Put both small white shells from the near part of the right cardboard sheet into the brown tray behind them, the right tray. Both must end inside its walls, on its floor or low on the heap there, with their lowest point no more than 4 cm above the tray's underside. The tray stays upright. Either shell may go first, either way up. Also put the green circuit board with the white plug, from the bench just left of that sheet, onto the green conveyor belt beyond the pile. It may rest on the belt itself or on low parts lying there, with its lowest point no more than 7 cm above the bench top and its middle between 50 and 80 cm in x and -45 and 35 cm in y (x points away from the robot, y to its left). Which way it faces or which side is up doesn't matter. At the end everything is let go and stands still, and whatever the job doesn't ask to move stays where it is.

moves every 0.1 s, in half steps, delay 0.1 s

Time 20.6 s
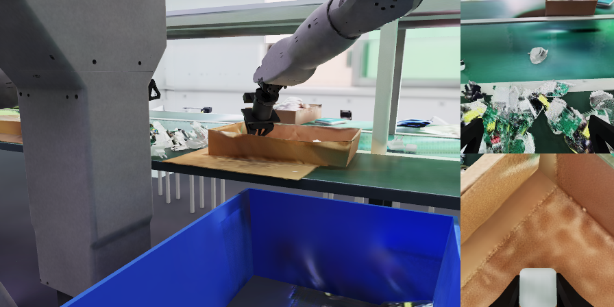C511 R520547546483585550595500532029e569462426 L436514566544534583588502453089e363505424

R492506507
R492500507
R492498504
R492498504
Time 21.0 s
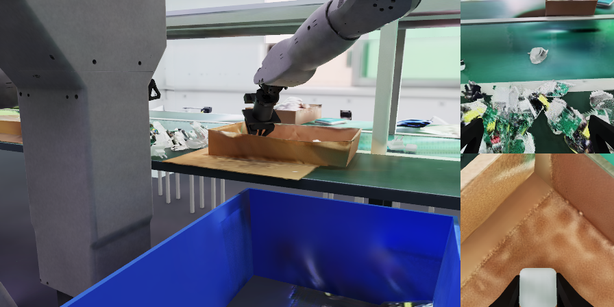C511 R520548548483585550595500532029e568462427 L436514566544534583588502453089e363505424

R493498502
R495498504
R495498504
R493498502
R497500500
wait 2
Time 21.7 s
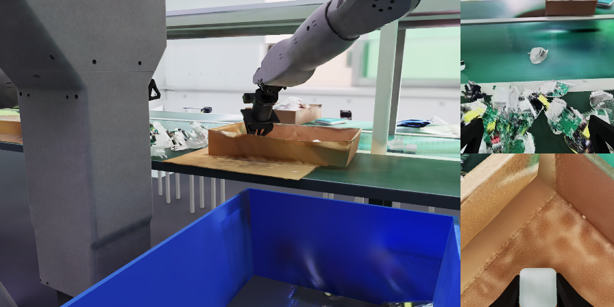C511 R519548548483585550595500532029e568462428 L436514566544534583588502453089e363505424

hold
R500500500500500500522 L504504491500514507500
R500500500500500500522 L507506483499528514500
R500498500500500500517 L504506481500536520500
R500494500 L500508480501534523500
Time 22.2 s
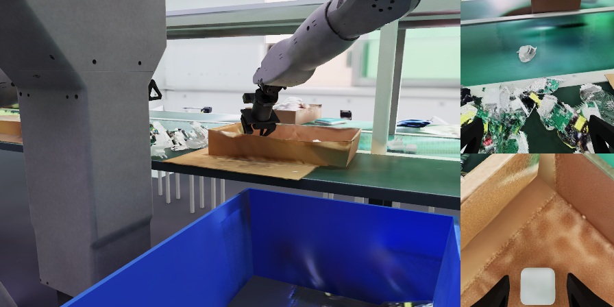C511 R519548548483585550595500532049e568462427 L438515563554538575580507440089e354504429

R501468498 L501508478501534523500
R502444497 L504506478502536521500
R503428490 L504506478500536520500
R522424487 L504508478500536520500
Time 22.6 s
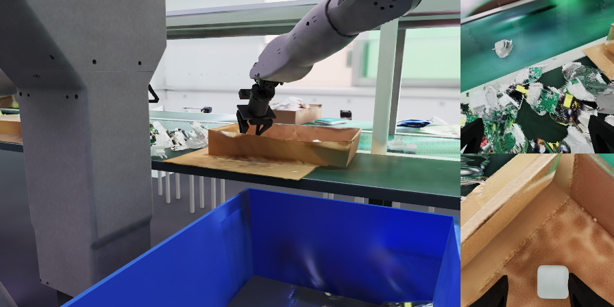C511 R516542547481585549594501534049e569461426 L438516560563545563564516425089e340501438

R527434470 L505506479502536521500
R524444458 L505506479502536521500
R522450454 L504506481502536521500
R523454452 L505504484502536521500
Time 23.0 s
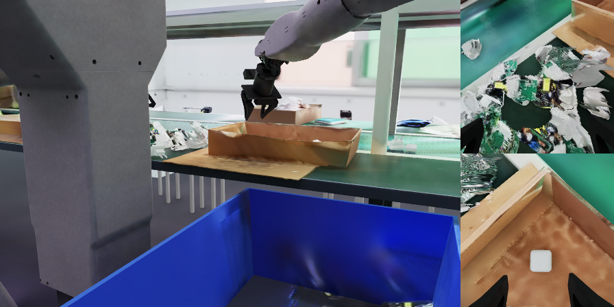C511 R520529543482584551594500533049e574454421 L440518554571554546541522411089e326495451

R517472470e519464477 L506506482500536520500
R511490485e514472495 L503506482500536520500
R512490504 L502506484502536521500
R506488509 L503508485502536521500
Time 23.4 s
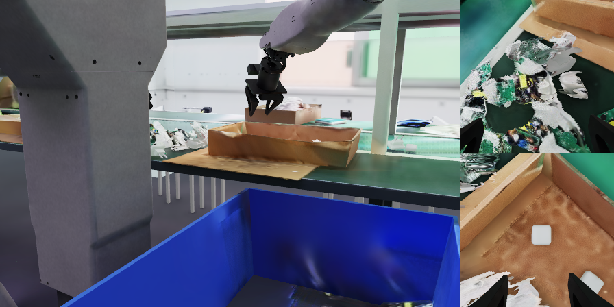C511 R523525537482585550594500533049e577449415 L441519548572565525511524404089e316488468

L502506487503534520500
L503504490503534520500
L502504487503536520495
L504502488501536518495
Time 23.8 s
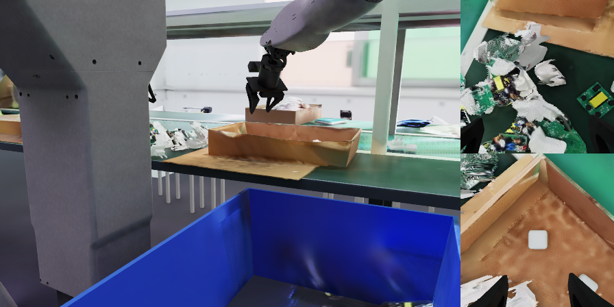C511 R523524537483585550595500533049e577449416 L442521544568573509487524404088e312482482

L503500492504534518500
L505502494504534518500
L504502491501536518500
Re504492505 L505500494501534518500
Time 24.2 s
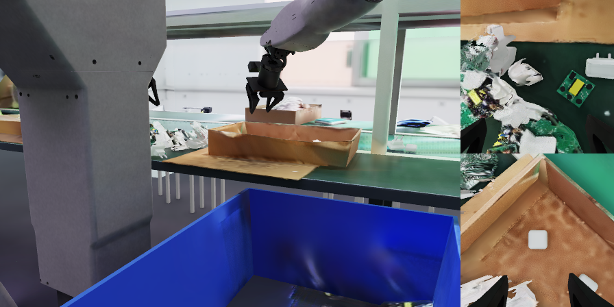C511 R523524537483585550595500533049e577449416 L443523538558581492460520410084e313477497

Re502492507 L507498498504534518500
L509498494505534516500
R502494504 L508498493503536517500
L508500493503534517500
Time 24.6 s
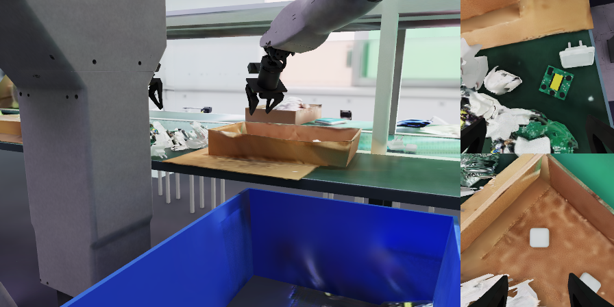C511 R523524537483585550595500532049e577448416 L443524533541588477434511425084e319475509

L510500497503534517500
L514502495501534516500
L516506492501532513500
L517510490501530513500
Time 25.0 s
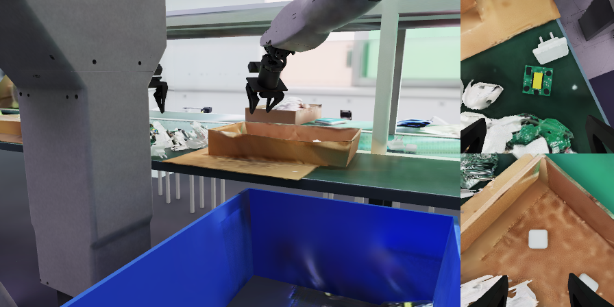C511 R523524537483585550595500533049e577448416 L444526531525592470419503441084e326476516

L514516491501518508500
L516518492e514498515
L509518494e501490513
L496518495
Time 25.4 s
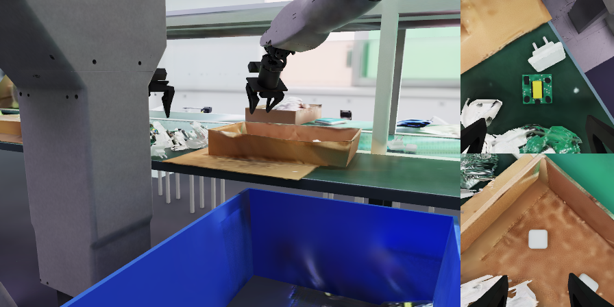C511 R523524537483585550595500533049e577448416 L446530527517593468413500451084e332478520

L501510506
L503512500
L502514497
L503516492
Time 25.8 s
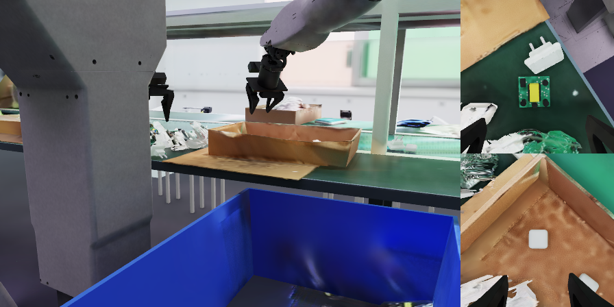C511 R523524537483585550595500533049e577448416 L446531528518593469413500451084e331478520

L504510495e501496506
L502506497e500494507
hold
L498498509
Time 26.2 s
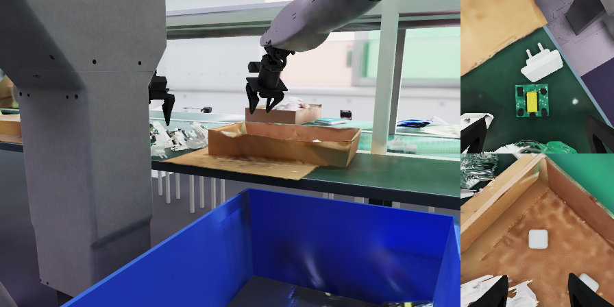C511 R523524537483585550595500533049e577448416 L447533525517593468413499451084e332478520

L498498509
L498500506
L499500504
hold
